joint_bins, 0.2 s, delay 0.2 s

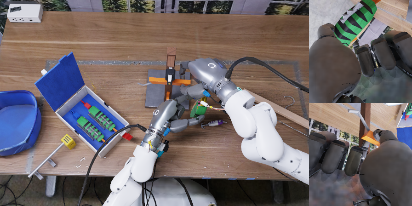R joints -26 -54 -36 -147 -26 -49 39, 510 -37 308, 14 31 -94, -99 8 -12, 10, tips -67 -152 222, -66 -169 224, -35 -148 128, -15 -150 123, 1 -156 118. L joints 65 16 30 -106 24 -5 10, 475 -103 179, 17 -93 -32, 98 17 2, 47, tips -61 142 222, -61 201 222, -27 155 120, -5 155 118, 13 161 109. Camera 53 51 1195, 40 -1 -92, -1 -100 0

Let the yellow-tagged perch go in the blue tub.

128 128 128 128 128 128 128 80 124 134 131 125 122 130 128 128 128 128 128 128 128 128 128 135 141 126 102 148 152 115 0 128 128 128 128 128 128 128 128 128 128 128 128 128 128 128
